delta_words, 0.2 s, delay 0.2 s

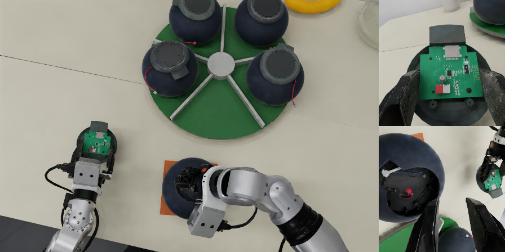R -8 684 119, -57 81 16, -80 -59 13, 25. L -210 765 215, 7 19 98, 97 23 -12, 56. Camera 842, 0 95 33, 100 0 0

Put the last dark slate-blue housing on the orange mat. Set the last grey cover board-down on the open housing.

R right 14 up 30 near 8 tipnear 5 tipleft 13 open 18 L right 63 up 40 near 31 tipaway 16 cw 30 tipleft 11 close 17
